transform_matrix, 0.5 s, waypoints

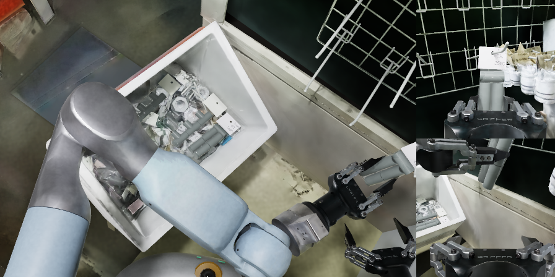R 303 -316 576, 78 25 -57, 29 -96 -2, 104. L 388 -303 697, 67 -72 -15, -74 -66 -11, 42. Camera 164 -2 1520, 26 5 -96, 18 -98 0
right matrix: 0.555 0.288 0.780 0.303 0.146 -0.957 0.250 -0.316 0.819 -0.025 -0.573 0.576; gripper: 0.104
left matrix: 0.021 -0.740 0.672 0.388 -0.189 -0.663 -0.724 -0.303 0.982 -0.112 -0.154 0.697; gripper: 0.042

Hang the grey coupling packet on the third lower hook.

left matrix: 0.018 -0.728 0.686 0.392 -0.171 -0.678 -0.715 -0.307 0.985 -0.105 -0.136 0.695; gripper: 0.000
